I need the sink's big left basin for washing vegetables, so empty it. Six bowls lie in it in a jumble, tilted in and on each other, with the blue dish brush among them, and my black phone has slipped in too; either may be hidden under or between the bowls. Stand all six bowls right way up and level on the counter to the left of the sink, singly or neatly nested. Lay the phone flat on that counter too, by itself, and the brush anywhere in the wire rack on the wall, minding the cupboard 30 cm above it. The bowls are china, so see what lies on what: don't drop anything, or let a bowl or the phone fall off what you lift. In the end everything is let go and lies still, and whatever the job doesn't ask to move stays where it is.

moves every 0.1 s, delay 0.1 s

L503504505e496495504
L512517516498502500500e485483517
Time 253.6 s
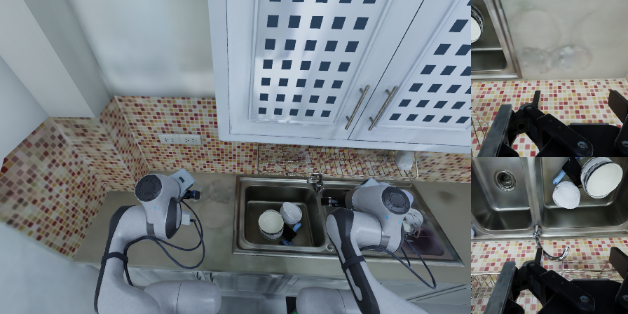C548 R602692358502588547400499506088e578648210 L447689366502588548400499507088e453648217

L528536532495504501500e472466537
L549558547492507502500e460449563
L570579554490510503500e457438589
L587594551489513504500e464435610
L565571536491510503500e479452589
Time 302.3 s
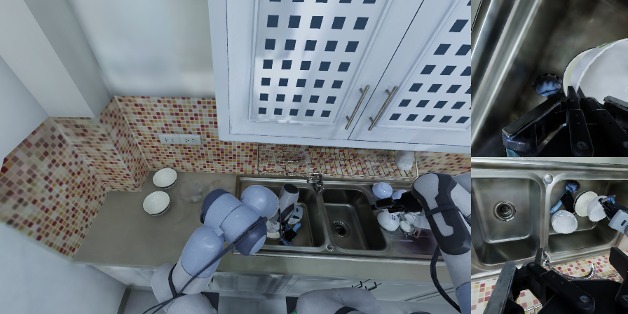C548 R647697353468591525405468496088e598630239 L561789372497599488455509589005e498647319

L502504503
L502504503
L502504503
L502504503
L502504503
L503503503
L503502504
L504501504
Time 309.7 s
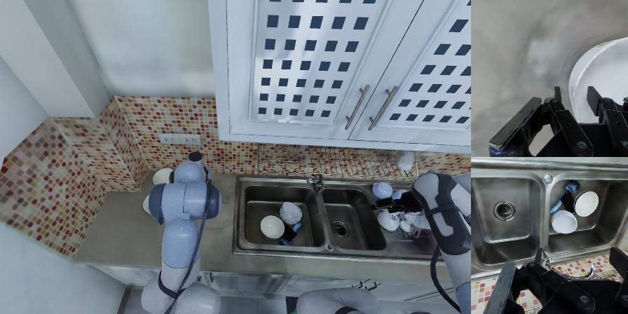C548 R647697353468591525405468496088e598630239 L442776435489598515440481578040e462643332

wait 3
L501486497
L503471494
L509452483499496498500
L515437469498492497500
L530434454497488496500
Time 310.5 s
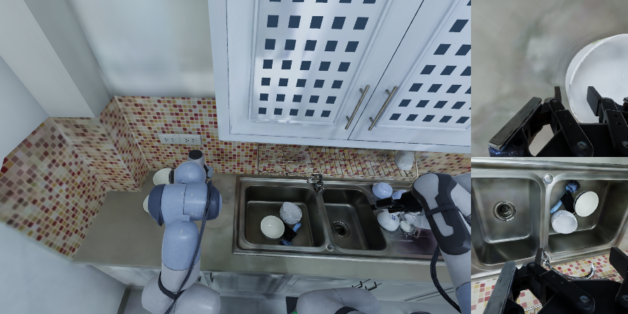C548 R647697353468591525406468496088e598630239 L443770435489598515439481577040e462640329

L541438441497487495500
L555454434497486495500
L562467432497485495500
L566482434497485495500
L567491438497485495500
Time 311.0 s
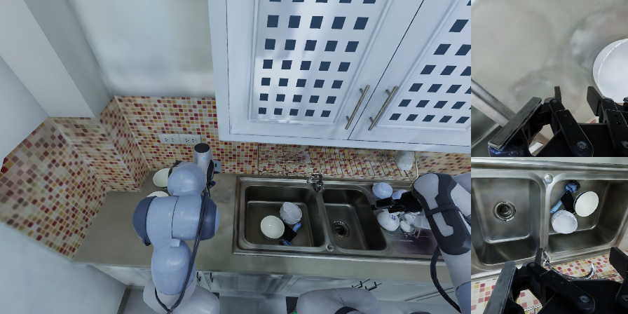C548 R647697353468591525406468496088e598630239 L460752420494599510426489566040e462629311

L568500443497485496500
L568505447498485496500
L568511451498485496500
L568515455498485496500
L568522460499485495500
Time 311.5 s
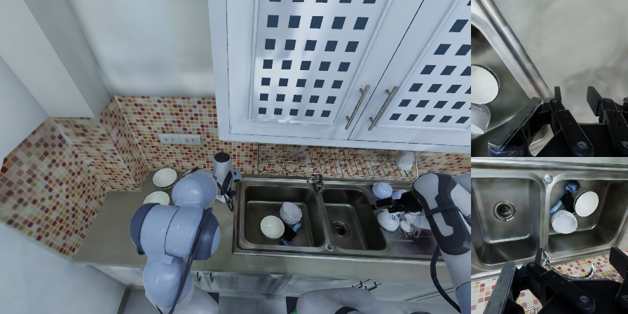C548 R647697353468591525406468496088e598630239 L488754402499600505414497551040e464626302

L568527464499485494500
L566536469499485494500
L564544474498484495500
L561553481498484496500
L559560486498484496500
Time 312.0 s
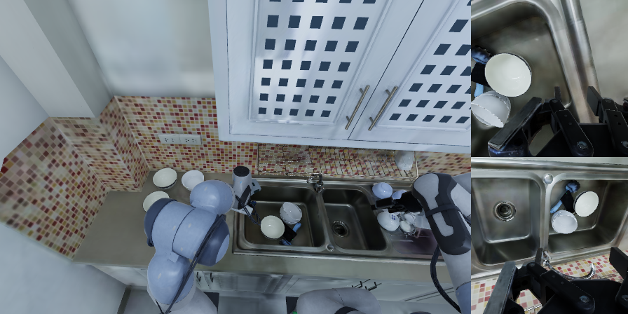C548 R647697353468591525406468496088e598630239 L514765388506600502406505534040e472628304

L554566494498484495500
L550569501498484495500
L541567508498485496500
L534565513498486496500
L526558515498488496500
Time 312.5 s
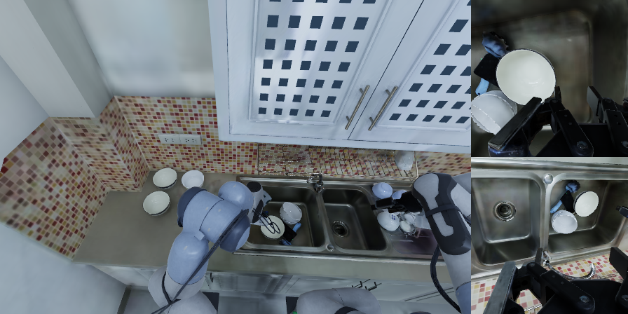C548 R647697353468591525406467496088e598630239 L532788384511599501402511517040e485638317

L521551516498489496500
L514533513498492496500
L509517510499494497500
L507504506500496497500
L506497503500497497500
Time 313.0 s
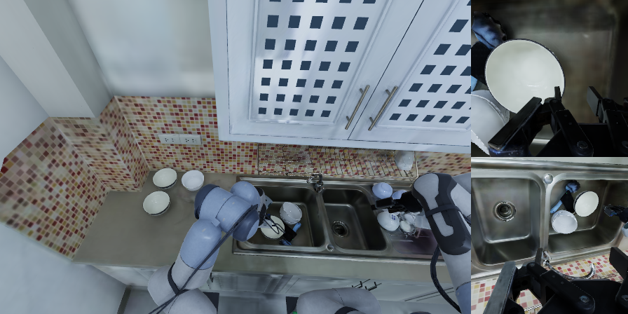C548 R647697353468591525406467496088e598630239 L536805388512599500401512508040e493651328

L506495501500497497500
L505496500500498498500
L503496499
L501497499
L500497499
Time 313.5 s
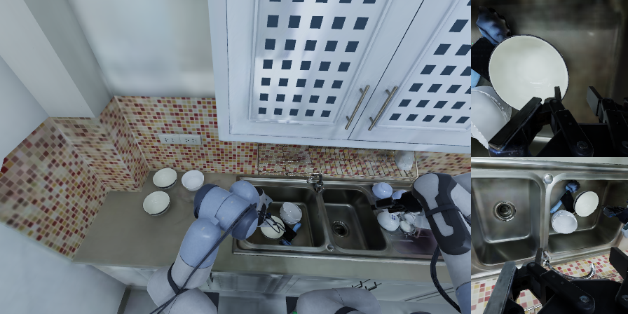C548 R647697353468591525406467496088e598630239 L538804389514599500401514506040e492651329

L499497499
L499498499
L499498499
L499498499
L499498499
L499498498
L498499498
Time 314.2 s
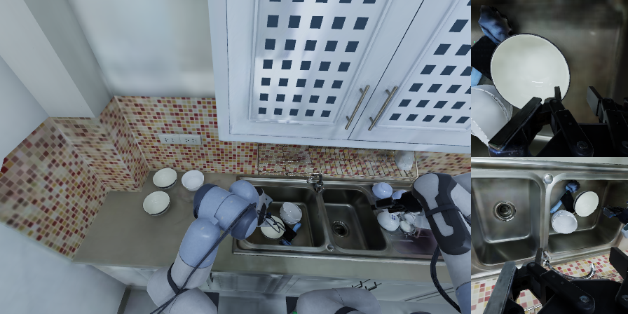C548 R647697353468591525406467496088e598630239 L538804389515599500401515505040e492651329

L498500497
L498500497
L498500497
L498500498
L498500498
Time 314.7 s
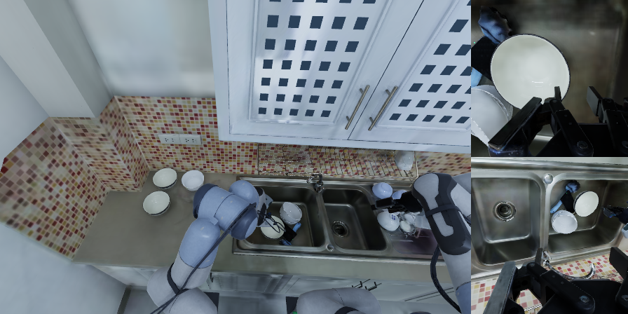C548 R647697353468591525406467496088e598630239 L538804389515599500401515506040e492651329

hold
hold
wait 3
L502512501
L504524501499500500500
L505533501
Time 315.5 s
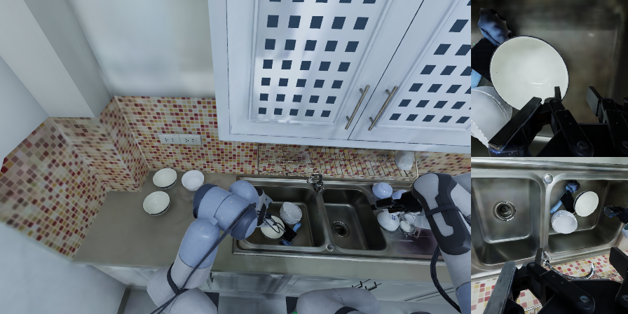C548 R647697353468591525406467496088e598630239 L538804388514599500401514506040e492651329

L507541503
L510543506
L512542510
L512538511
L512535512
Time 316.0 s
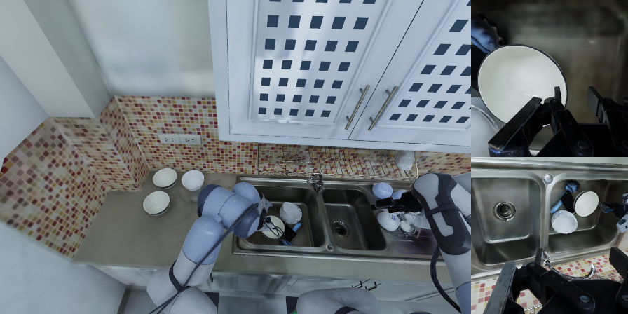C548 R647697353468591525406467496088e598630239 L538813386513599499401513506040e494656332

L511530511
L510528511
L509522510
L508518510
L507515510
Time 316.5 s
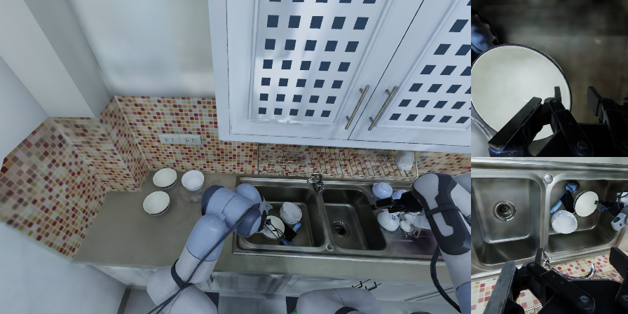C548 R647697353468591525406467496088e598630239 L539819386513599499401513506040e496661335

L507513509
L507513509500499498460
L507513508500500498460
L506512507500500498461
L503510506500500499476
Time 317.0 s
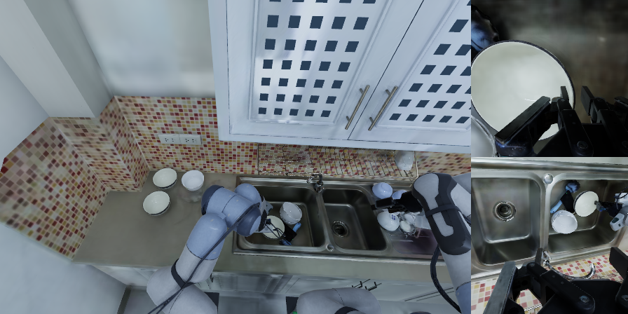C548 R647697353468591525406467496088e598630239 L540821387514599499401514505017e496663336

L502506503501501500491
L499502499
L499502499
L499502499
L499502499
L498502499
L498502499
L498502499
L498502499
L498502498
L498502498
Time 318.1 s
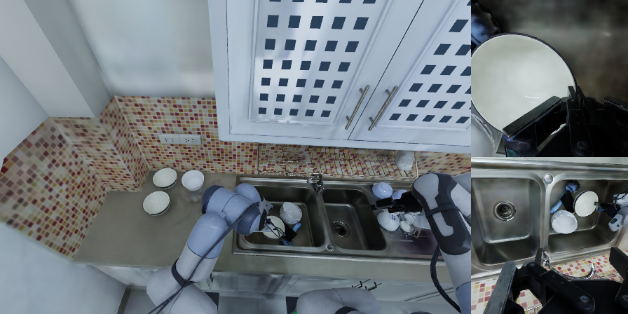C548 R647697353468591525406467496088e598630239 L541821389515599499401515505005e496664337

L498502498
L498502498
L498502498
L498502498
L498502498
L498502498
L498502498
L498502498
L498502498
L498502498
L498495498
L498488498
L498478498
L498468498
L497452495499501500496
L495438490499502500496
L488424486499504500497
L483413482499505500497
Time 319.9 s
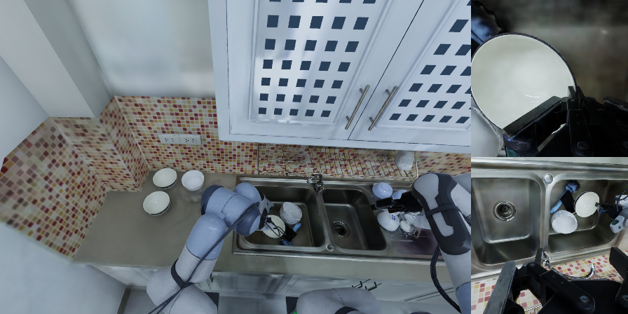C548 R647697353468591525406467496088e598630239 L541816389514599499401514508004e495661335

L484426483499504499497
L486443485
L490462487
L492474490
L495479493
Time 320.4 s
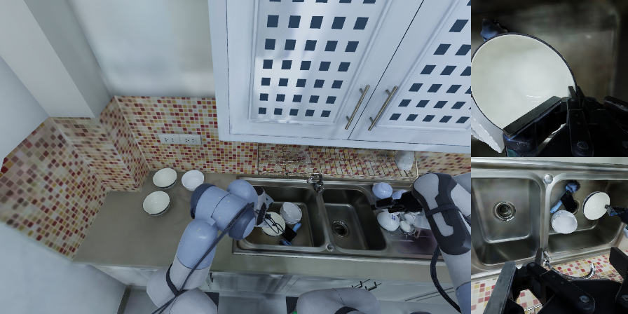C548 R647697353468591525406467496088e598630239 L538801386514599498402514512004e490648328

L496479495
L498477497
L500478499
L503481501
L504487501
